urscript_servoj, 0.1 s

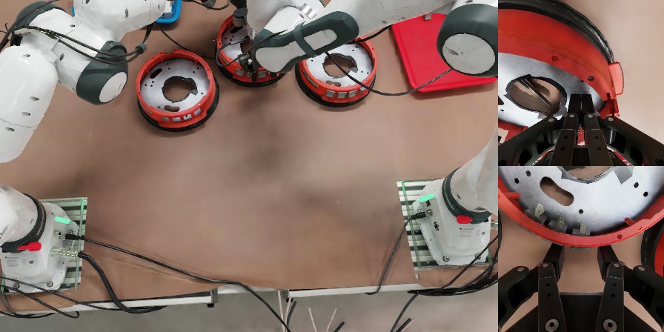R joints 49 25 0 -116 -2 141 39, 390 -70 64, 0 0 -100, 19 -98 0, 42. L joints -46 61 9 -60 -38 126 -92, 568 -73 48, -11 -39 -92, 94 -33 3, 0. Camera -249 8 1085, 34 -2 -94, -7 -100 0
servoj([0.8466, 0.4316, 0.0067, -2.0320, -0.0274, 2.4569, 0.6876]) # right
rq_move(126) # right
servoj([-0.7963, 1.0659, 0.1574, -1.0386, -0.6640, 2.2055, -1.6052]) # left
rq_move(254) # left

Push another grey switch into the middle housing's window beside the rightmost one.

servoj([0.8465, 0.4316, 0.0067, -2.0329, -0.0241, 2.4594, 0.6869]) # right
servoj([-0.7901, 1.0912, 0.1458, -1.0561, -0.6727, 2.2168, -1.5787]) # left
rq_move(255) # left
